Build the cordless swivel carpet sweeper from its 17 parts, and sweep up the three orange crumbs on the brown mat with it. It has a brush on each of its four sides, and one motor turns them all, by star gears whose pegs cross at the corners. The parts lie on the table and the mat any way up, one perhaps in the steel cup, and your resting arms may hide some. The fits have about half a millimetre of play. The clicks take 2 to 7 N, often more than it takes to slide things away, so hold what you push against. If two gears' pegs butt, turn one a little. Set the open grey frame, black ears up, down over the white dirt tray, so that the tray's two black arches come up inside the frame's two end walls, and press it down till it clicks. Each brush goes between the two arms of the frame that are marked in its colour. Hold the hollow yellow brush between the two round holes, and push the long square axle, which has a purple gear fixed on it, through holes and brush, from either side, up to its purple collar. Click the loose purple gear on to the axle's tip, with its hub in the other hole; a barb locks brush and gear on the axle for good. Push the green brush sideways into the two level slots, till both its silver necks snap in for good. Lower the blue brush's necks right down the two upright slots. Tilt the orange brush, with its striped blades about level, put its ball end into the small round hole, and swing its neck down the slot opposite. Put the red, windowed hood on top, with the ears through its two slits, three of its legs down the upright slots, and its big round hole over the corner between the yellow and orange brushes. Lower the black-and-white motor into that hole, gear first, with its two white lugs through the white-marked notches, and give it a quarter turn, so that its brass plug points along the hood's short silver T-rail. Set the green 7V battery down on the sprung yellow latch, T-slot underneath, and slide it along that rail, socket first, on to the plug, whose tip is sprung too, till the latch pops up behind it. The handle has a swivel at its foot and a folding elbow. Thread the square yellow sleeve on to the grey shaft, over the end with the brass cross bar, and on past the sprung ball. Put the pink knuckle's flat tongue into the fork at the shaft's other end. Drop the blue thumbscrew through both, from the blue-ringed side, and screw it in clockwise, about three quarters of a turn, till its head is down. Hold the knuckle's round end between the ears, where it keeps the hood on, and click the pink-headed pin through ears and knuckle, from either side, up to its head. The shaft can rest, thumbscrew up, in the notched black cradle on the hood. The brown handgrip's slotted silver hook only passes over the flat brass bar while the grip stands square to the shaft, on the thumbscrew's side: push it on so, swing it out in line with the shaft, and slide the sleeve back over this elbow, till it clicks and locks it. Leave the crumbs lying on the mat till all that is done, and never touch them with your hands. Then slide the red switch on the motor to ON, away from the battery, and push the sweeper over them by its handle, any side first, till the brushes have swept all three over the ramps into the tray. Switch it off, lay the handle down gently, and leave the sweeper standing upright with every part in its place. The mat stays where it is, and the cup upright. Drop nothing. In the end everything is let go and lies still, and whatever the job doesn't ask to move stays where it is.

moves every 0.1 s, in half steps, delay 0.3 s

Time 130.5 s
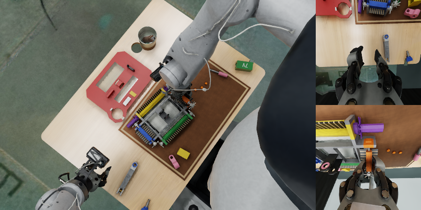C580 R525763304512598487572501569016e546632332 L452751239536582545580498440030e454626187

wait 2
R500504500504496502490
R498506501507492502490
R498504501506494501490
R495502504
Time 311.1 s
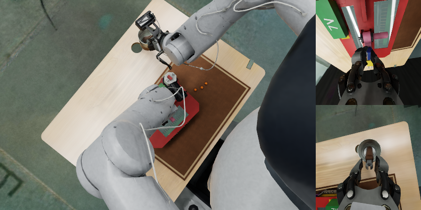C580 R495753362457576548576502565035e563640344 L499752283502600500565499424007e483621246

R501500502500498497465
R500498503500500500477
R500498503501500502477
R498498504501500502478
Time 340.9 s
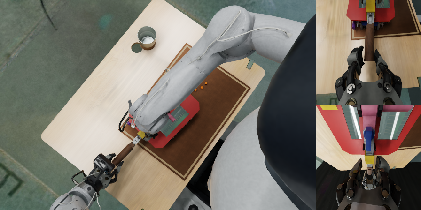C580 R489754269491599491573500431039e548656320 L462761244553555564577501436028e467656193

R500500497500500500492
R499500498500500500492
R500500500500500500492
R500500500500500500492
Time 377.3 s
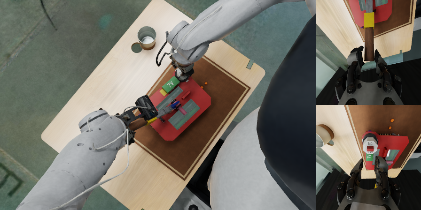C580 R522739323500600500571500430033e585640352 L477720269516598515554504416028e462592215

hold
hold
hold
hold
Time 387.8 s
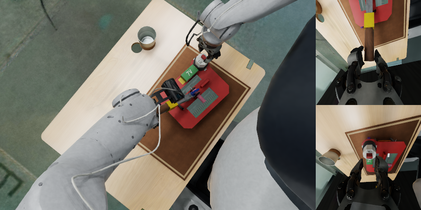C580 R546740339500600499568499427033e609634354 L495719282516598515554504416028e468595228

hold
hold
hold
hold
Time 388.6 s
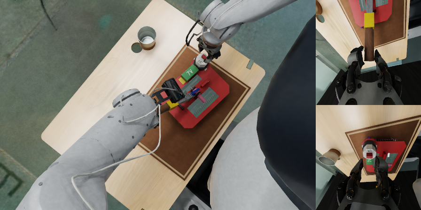C580 R546740339500600499568499427033e609634354 L496719282516598515554504416028e468595228

hold
hold
hold
hold
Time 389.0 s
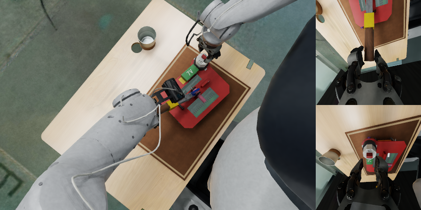C580 R546740339500600499568499427033e609634354 L496719282516598515554504416028e468595228

hold
hold
hold
hold
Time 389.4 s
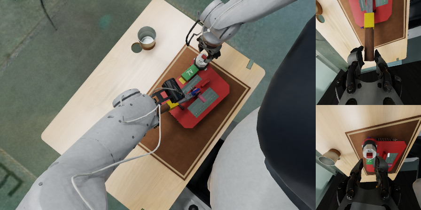C580 R546740339500600499568499427033e609634354 L496719282516598515554504416028e468595228

hold
hold
hold
hold
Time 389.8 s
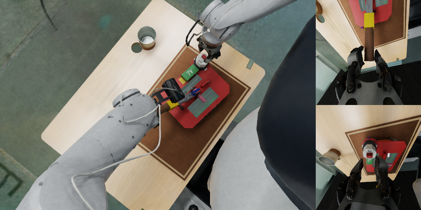C580 R546740339500600499568499427033e609634354 L496719282516598515554504416028e468595228

hold
hold
hold
hold
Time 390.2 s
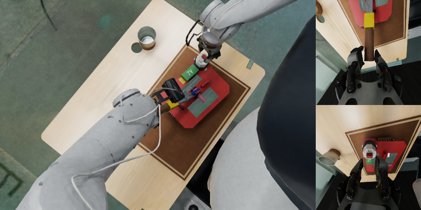C580 R546740339500600499568499427033e609634354 L496719282516598515554504416028e468595228

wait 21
R500512497
R501524494
R502532493
R503528495
R502522496
R502512496500500500492
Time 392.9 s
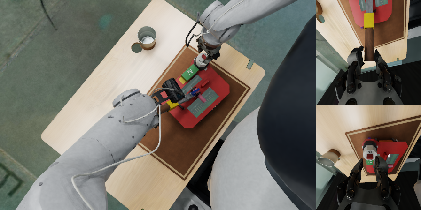C580 R545742339500600500568500427033e608634354 L496719282516598515554504416028e468595228

R500506497500500500492
R500502497500500500484
R502502496500500500484
R502502496500500500486
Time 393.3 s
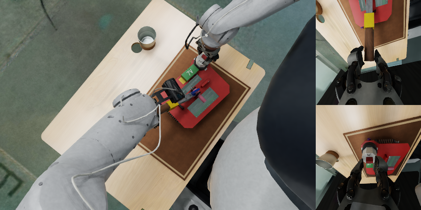C580 R546746339500600500568500427029e606636354 L496719282516598515554504416028e468595228

R502502496500500500487
R500502497500500500492
R502502499500500500492
R498502494500500500492
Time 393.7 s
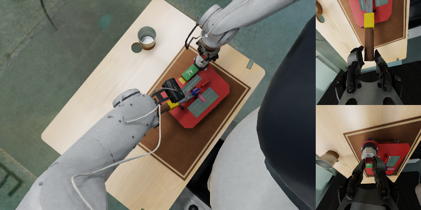C580 R546746339500600500568500427020e606636354 L496719282516598515554504416028e468595228

R495502491
R493502488
R490502488
R490502488
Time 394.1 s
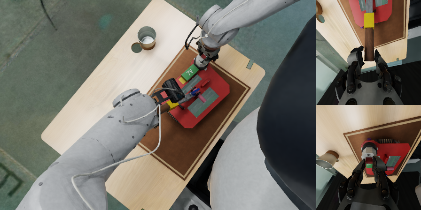C580 R545746339500600500568500427020e606636354 L496719282516598515554504416028e468595228

R490502488
R494502489
R498502491
R498502491497500500515
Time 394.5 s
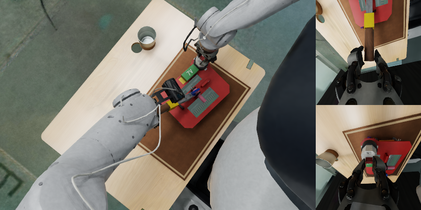C580 R544746337500600501568500427020e605637354 L496719282516598515554504416028e468595228

R498502491497500500515
R498500494498500501511
hold
hold
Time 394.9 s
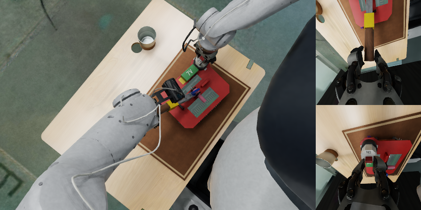C580 R543746337500600500568500427027e604637354 L496719282516598515554504416028e468595228

hold
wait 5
R501480489500504500500 L493522482508494491500
R502458477500506500500 L488544466518488481500
R498462481 L488540463513488484500
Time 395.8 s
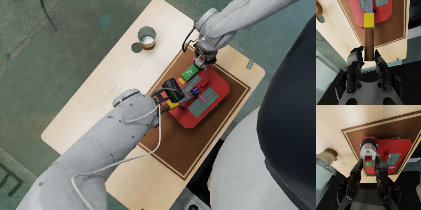C580 R543746336499600499568500427033e604637354 L496719282516598515554504416028e467595227

R499476464500510500500 L492540465510490487500
R505486442502518499500 L493544469515490483500
R505490434499516498500 L492546465512490483500
R506494431497514500500 L493544469510490484500
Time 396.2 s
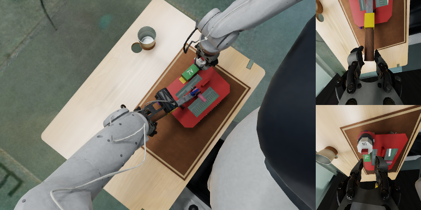C580 R544740332500600500565500424033e606636354 L494726277524593526559507420028e462601220

R506494428498516501500 L494546474512490483500
R508494418497518500500 L494550471512490483500
R506496447499510498500 L496534480507492489500
R504496448499510498500 L496534483507494489500
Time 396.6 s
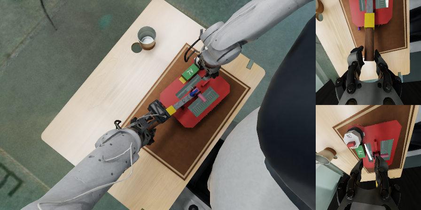C580 R545738320499600501554501416033e605637354 L493734272533587537565507424028e458610213

R504494438500516500500 L496542485511494486500
R508494418497516500500 L497554477512492483500
R506496447497510500500 L499536483507494489500
R506496447499510498500 L497536487507496489500
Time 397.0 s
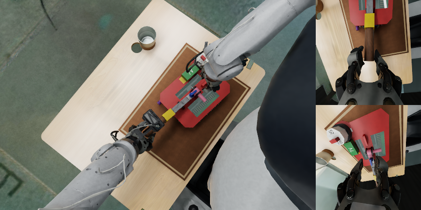C580 R545737309500600501543501410033e601641353 L492742269540580545569506428028e456619208

R505494437499516498500 L495544494514498486500
R507492417497516500500 L494556489515498483500
R506496447499510498500 L498538491507498489500
R505496452497506500500 L497520497
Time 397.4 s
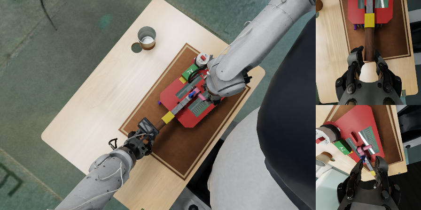C580 R547736298500600501532501405033e597645351 L492750266546572552571505430028e457629205

R503496456500510500500 L500510500503500497500
R505496452499510498500e466518486 L499508498
R504498458499508498500 L499506498
R505498468500504500500 L500504500
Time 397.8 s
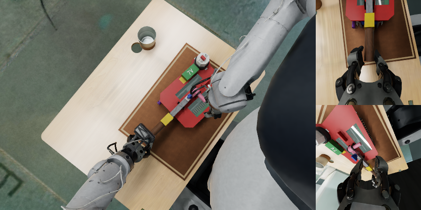C580 R547735288500600501524501403033e592650349 L492756265550566556572503431028e459638204

R504498473500504500500 L500504500502500499500
R505498478 L500504500
R503500485
R502500493 L500506500503500497500
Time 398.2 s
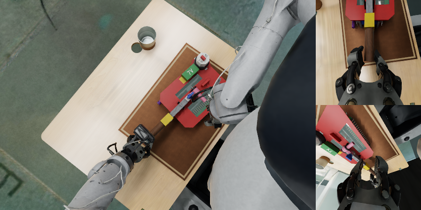C580 R548734280500600501516501401033e586653346 L491757265551565557572503431028e460640204

L500512500505500496500
L499516498503500495500
L499514498503500495500
Re509506498 L499510498
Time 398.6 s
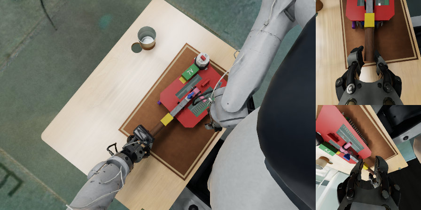C580 R548734278500600500516500401033e585655345 L491758265552563558572504431028e461642204

Re509506498 L499506498
hold
hold
hold
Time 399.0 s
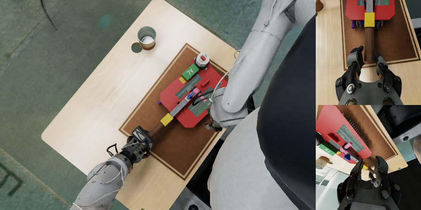C580 R548734278500600501516501401033e585655345 L491760265554560559573503431028e462645204

L499502498500500500515
L499502498500500500515
L500500500500500500511
hold
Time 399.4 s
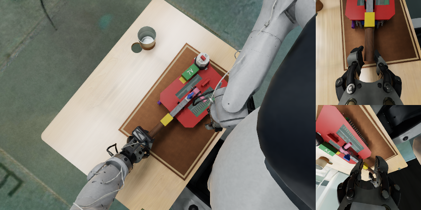C580 R548734277500600501516500401033e585655345 L491760265554560559573503431028e462645204

hold
hold
hold
hold
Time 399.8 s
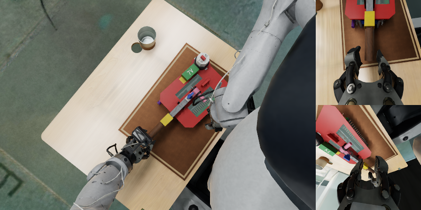C580 R548734277500600501516500401033e585655345 L491760265554560559573503431042e462645203

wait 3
L485480481
L468460464
L456448458
L461442462
L468436467
L470434470
L482460484
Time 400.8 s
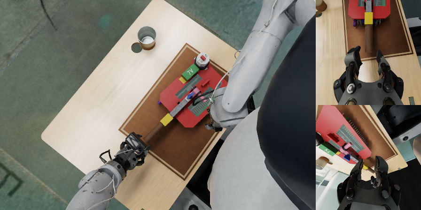C580 R548734277500600501516500401033e585655345 L486752259554560559572503431042e458637199

L491486495
hold
hold
L499502496
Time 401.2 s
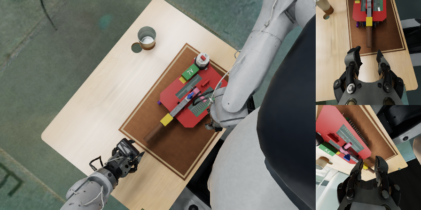C580 R548734277500600501516500401033e585655345 L482743254554560559573503431042e455628193

L499502496
hold
hold
hold
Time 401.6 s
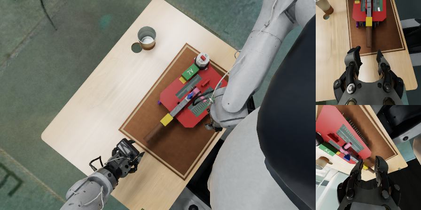C580 R548734277500600501516500401033e585655345 L482742254554560559573503431042e455628193

hold
hold
hold
hold
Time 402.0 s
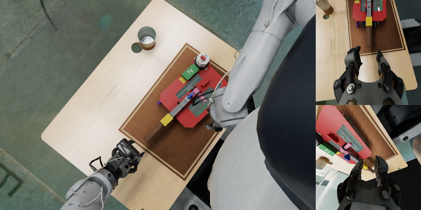C580 R548734277500600501516500401033e585655345 L482743254554560559573503431042e455628193

hold
hold
hold
hold
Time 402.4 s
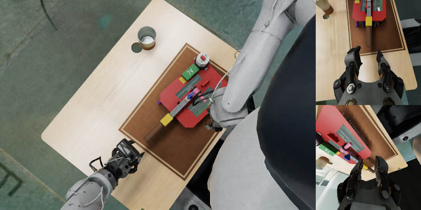C580 R548734277500600501516500401033e585655345 L482743254554560559573503431042e455628193

done
